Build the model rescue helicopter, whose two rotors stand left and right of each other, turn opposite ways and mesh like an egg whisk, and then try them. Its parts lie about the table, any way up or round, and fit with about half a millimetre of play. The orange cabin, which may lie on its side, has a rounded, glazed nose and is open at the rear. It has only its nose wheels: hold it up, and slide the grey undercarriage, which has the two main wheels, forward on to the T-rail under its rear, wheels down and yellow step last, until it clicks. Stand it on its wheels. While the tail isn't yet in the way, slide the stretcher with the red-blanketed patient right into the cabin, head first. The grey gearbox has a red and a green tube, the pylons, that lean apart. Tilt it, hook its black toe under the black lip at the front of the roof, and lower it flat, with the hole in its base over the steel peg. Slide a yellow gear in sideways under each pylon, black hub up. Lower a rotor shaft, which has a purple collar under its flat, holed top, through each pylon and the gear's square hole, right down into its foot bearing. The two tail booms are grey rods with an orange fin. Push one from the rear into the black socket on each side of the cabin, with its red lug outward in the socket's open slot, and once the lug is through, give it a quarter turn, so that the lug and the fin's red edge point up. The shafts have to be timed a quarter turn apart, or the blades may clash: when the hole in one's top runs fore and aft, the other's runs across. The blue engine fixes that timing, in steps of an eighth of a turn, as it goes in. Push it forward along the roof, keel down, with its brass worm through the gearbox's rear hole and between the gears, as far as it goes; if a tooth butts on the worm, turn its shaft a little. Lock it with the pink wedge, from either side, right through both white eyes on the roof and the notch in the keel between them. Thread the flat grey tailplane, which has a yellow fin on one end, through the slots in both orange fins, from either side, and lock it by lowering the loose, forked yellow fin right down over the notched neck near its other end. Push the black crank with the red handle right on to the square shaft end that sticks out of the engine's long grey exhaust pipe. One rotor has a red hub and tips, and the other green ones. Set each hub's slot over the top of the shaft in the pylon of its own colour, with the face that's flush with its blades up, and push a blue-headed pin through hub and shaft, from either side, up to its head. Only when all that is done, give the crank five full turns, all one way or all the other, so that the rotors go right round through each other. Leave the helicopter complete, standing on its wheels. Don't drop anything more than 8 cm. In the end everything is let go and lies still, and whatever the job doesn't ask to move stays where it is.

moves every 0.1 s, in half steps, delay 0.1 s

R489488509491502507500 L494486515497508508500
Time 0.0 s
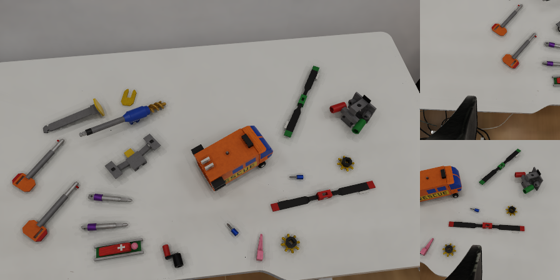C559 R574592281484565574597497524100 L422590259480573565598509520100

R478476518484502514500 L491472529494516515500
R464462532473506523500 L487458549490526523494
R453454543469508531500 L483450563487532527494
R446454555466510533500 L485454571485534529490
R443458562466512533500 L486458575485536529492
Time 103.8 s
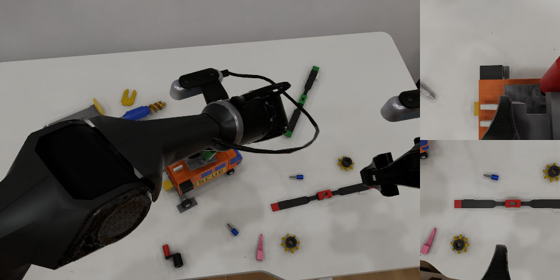C559 R566631309483591538597509522068 L493647339457585532583523550057

R511500493511484489500
R513500493511486489500
R513500495509488489500
R508500501507490493500
R506500505507494495500
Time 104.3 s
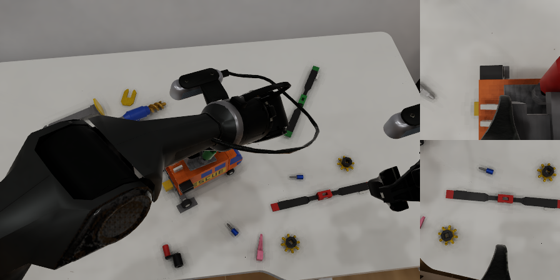C559 R568631306484590540595504530068 L493647339457585532583523550057

R503498506504496496500
R501498508
R501498508
R501498508
R501498506
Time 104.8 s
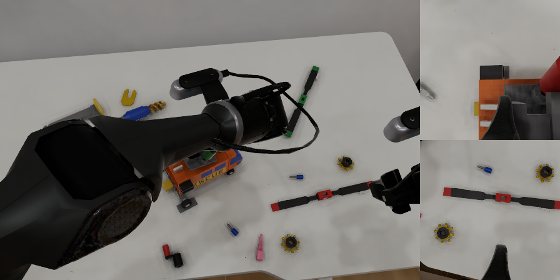C559 R568631307485590541595502531068 L493647339457585532583523550057

R499498506
R500500504
hold
hold
hold
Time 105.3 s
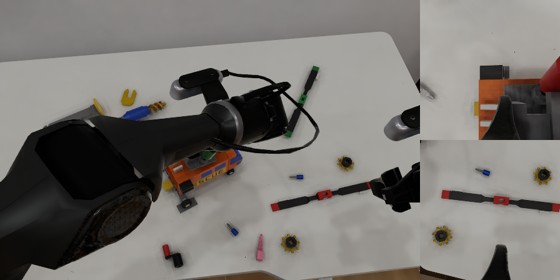C559 R568631307485590541595502530068 L493647339457585532583523550057

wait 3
L492492495
L485486490
L491490493
L502494502
L509500507
L513504509
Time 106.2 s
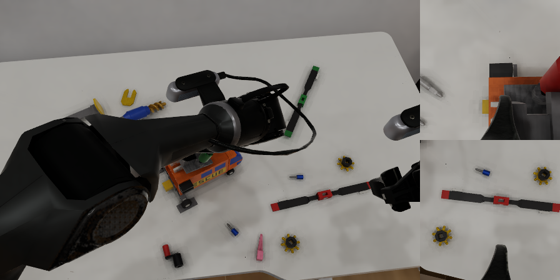C559 R568631307485590541595502530068 L492647338457584532583524550057

L512506505
L506506503
L504502500
hold
hold
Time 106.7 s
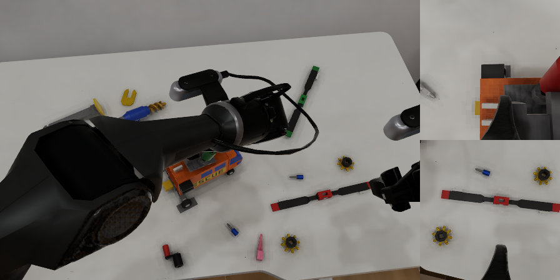C559 R568631307485590541595502531068 L493647339457585532583523551057

hold
hold
R482516496500490498500
R464534494501480494500
R446548498503476494487
R438554502505480494487
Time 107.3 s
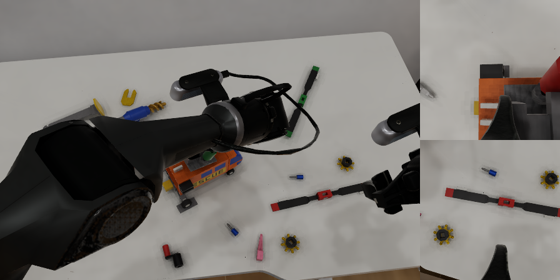C559 R563635307483590541592499540062 L493647339457585532583523550057

R433554505508484497494
R431546511512490499493
R428540515516496502493
R426536516518496502500
R450522515514502503500
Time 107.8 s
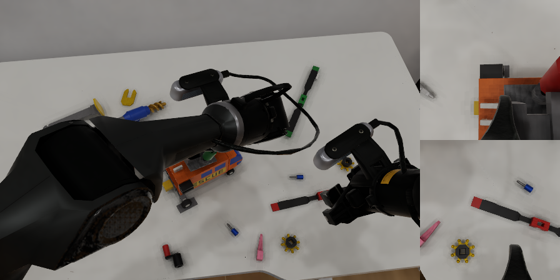C559 R548646309481587545586492551049 L493647339457585532583523550057

R448516517515504506494
R438518514515504508494
R424522514519504508500
R448514513515506508500
R449510509515508510494
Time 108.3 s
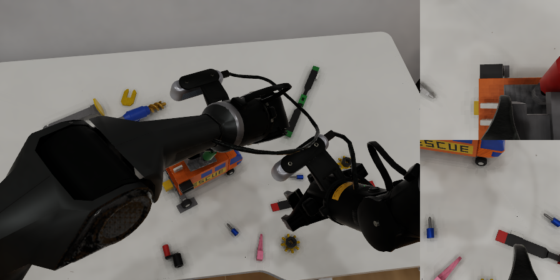C559 R534651312477581555585489552044 L493647339457585532583523550057

R439512506517508512494
R423516504520506516500
R447508505517506512500
R448506501516506516500
R440508496516508518500
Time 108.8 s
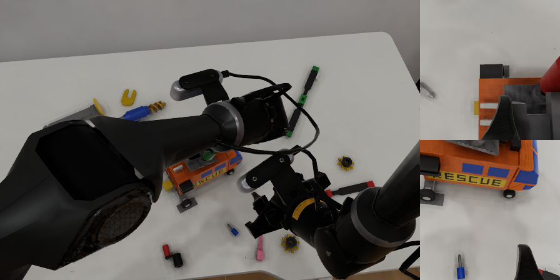C559 R522654313472572564586488550038 L493647339457585532583523550057

R424512494520506522500
R448506497514506518500
R448506497512506519500
R440508494514508522500
R433510491514506524500
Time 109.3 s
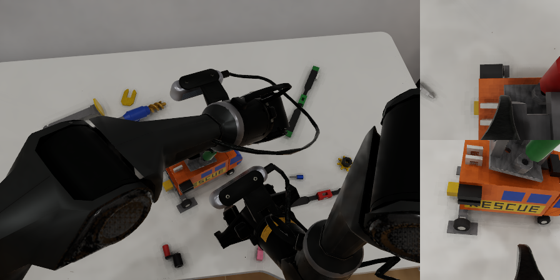C559 R507657312465561571587494549038 L493647339457585532583523550057

R448506493512506519500
R462508502508506517500
R469510509507506515500
R473510511505506513500
R477508510503504510500
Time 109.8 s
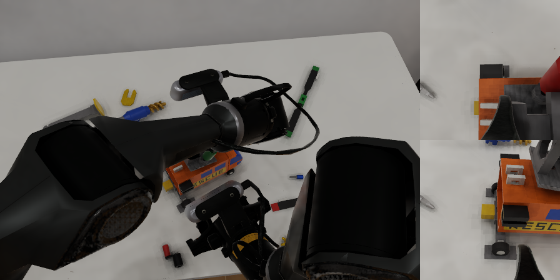C559 R497660312459552575588500547038 L493647339457585532583523550057

R479506508503504508500
R483506506501504508500
R485504507501504506500
R487502507501502506500
R487502507501502506500
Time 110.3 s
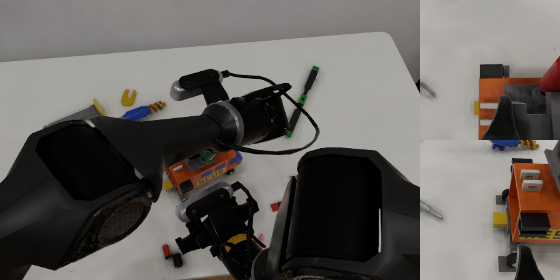C559 R492662313458549576588502547038 L493647339457585532583523550057

R489502505501502506500
R493500505501502506500
R498498504
R500496502
R500496502
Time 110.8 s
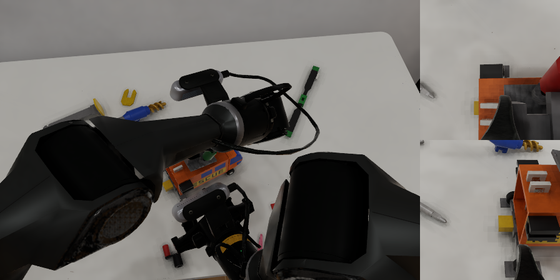C559 R491662314458548577588504546038 L493647339457585532583523550057

R500496502
R500496502
R500496502
hold
hold
hold
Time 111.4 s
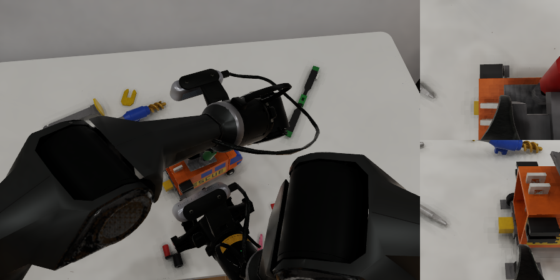C559 R491662314457547577589505546038 L493647339457585532583523550057

R497504514
R492510521
R489514525
R492516523500502496500
R495516514
R495516510499500494500
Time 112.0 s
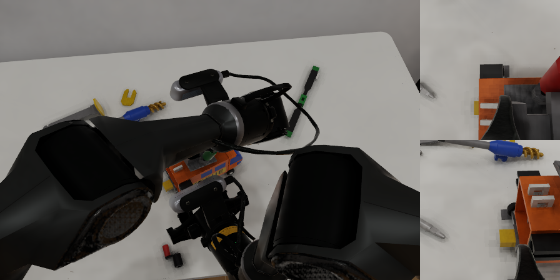C559 R488663319457545578589506545038 L493647339457585532583523550057

R499518510497500494500
R499520510496500496500
R497520512
R497518510
R498516504497498494500
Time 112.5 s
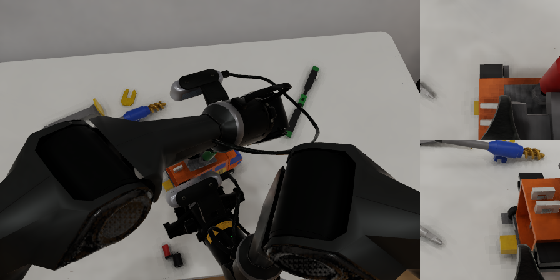C559 R487664321458546578589506545038 L493647339457585532583523550057

R500512500499498494500
R502512496499498494500
R502510496
R502510498
R502508498
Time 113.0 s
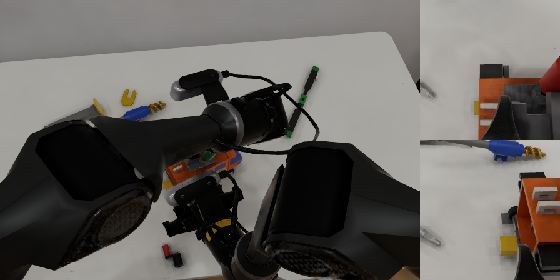C559 R487665321458546578589505545038 L493647339457585532583523550057

R502508498
R502506498
R502504498
hold
hold
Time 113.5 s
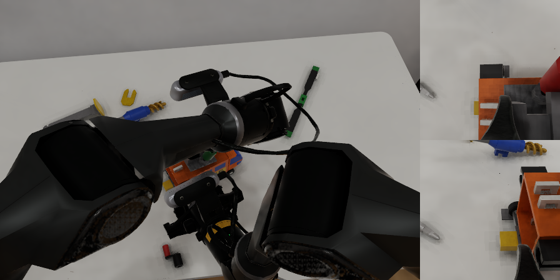C559 R487666321458547577589504546038 L493647339457585532583523550057

hold
R500500500500500500477
R500500500500500500477
R500500500500500500489
R500500500500500500492
R500500500500500500492
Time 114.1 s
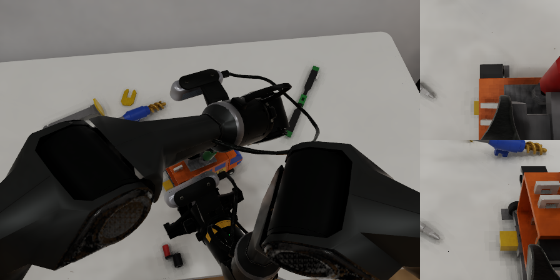C559 R487666321458547577589504546024 L493647339457585532583523550057

R500500500500500500492
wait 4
L502504504
L503510506502502498490
L501510506
L500506504
L498504504
L496504504
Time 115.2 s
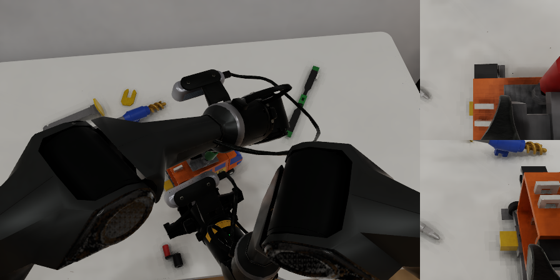C559 R487666321458547577589504546024 L494648339459585533584522550057

L496504504
L496504502
L496502502
L496502502
hold
hold
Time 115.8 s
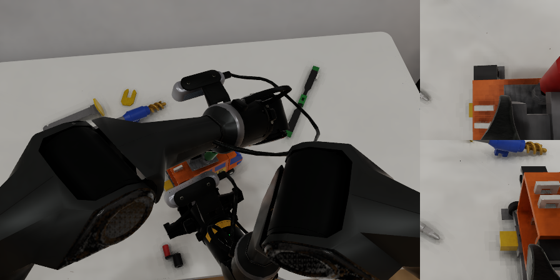C559 R487666321458547577589504546024 L493648340458585533584522550057

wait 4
L504500502502500498490
L506500505
L510500505502500496490
L510500505
L511498507505500494490
L513498507505500494490
L513498507503500494490
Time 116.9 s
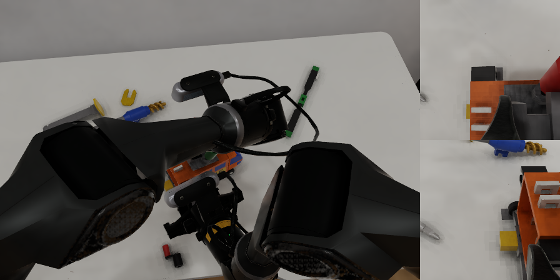C559 R487666321458547577589504546024 L494649340459585534584520550057

L511498507
L510496505
L508496505
L508498505
L508498505
L506498505
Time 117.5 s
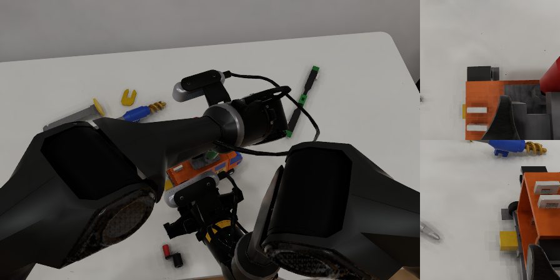C559 R487666321458547577589504546024 L495649341461585535585519550057

L504496502
L502496502
L502498502
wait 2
L500498500502500496490
L498498498505500494490
L498500498505500492490
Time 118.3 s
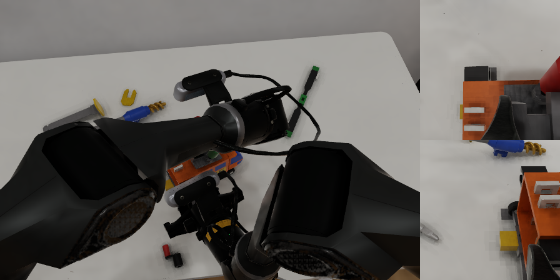C559 R487666321458547578589504545024 L495649341462585535585517551057

L498500498505500494490
L498500498505502494490
L496500498505502494490
L496500498505502492490
L496500498505502492490
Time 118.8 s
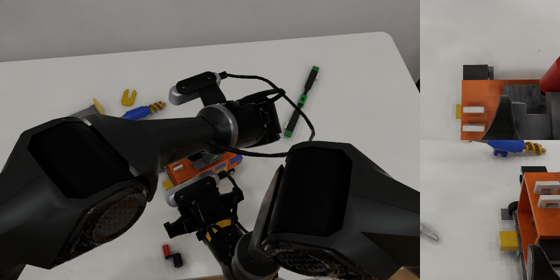C559 R487666321458547578589504545024 L494650341465586537585512551057

L496502498505502494490
L496502498505500494490
L496502498505500494490
L494504495505502494490
L494504495505502492490
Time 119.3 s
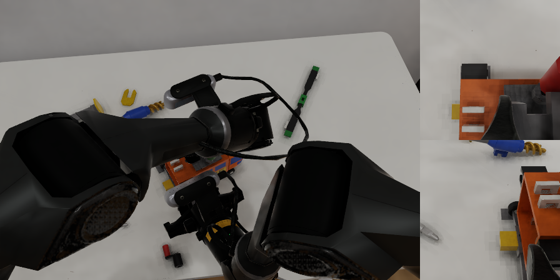C559 R487666321458547578589504545024 L494650340470586540586506551057

L494504495505502492490
L494504497
L496502498
L496502498
L496502498
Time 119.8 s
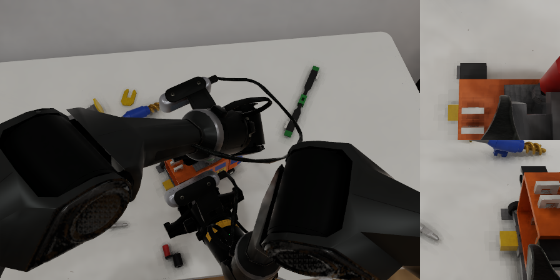C559 R487666321458547578589504545024 L494650340472587542586503551057

L496502498
L496502498
L496502498
L496502498
L496502498
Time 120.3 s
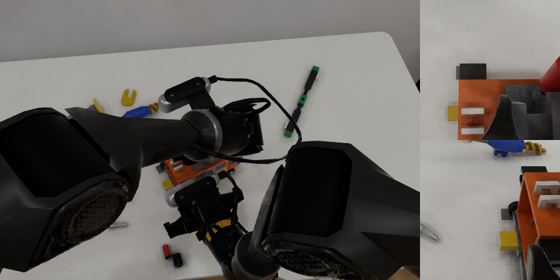C559 R487666321458547577589504546024 L494650340473587542586502551057

hold
L498504498
L500506498498500504490
L500506498
L500504498
L500504498
L500504498
L500504498
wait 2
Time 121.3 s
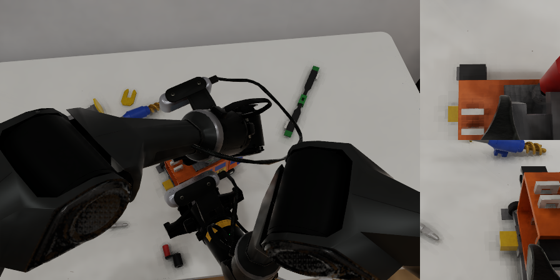C559 R487666321458547577589504546024 L494650340472586542586503551057

hold
hold
R500500500500500500514 L500502498500498500514
R500500500500500500513 L500502498500498500510
R500500500500500500508 L500502498500500500505
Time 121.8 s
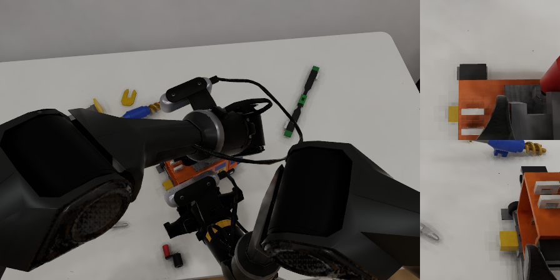C559 R487666321458547577589504546036 L493652340471586541586504551067

L502494500
L502492502
L502492502
R507490487 L505480494
R515482471 L507468487
R515478469 L508466485
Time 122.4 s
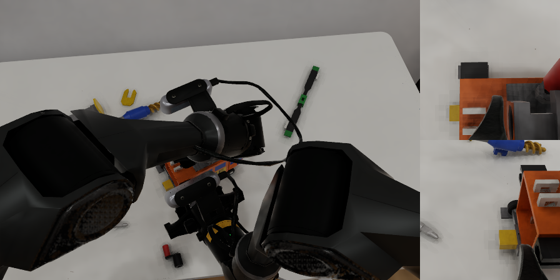C559 R489666320458548577589503546036 L494650339472586542586504550067

R507474475 L506472485
R504476484501502506500 L501480486
R503476488501502508500 L499484486
R505476488501502506500 L499484488
R505478488501502506500 L499484488
